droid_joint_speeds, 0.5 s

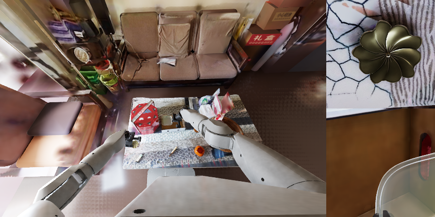R joints -45 -4 89 12 83 44 -18, 595 -24 116, -1 50 -86, -1 86 50, 3. L joints 10 43 -48 -68 -33 12 49, 403 372 99, 1 0 -100, -100 6 -1, 89. Torso joints -256. Base. Camera 158 59 1092, 52 1 -86, -1 -100 -2

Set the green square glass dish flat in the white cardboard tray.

[-0.08, 0.01, 0.08, -0.05, 0.14, 0.08, -0.16, 1.00, -0.03, 0.09, 0.02, -0.15, 0.02, 0.06, 0.06, 0.01, -0.055, 0.000, 0.000, 0.000]
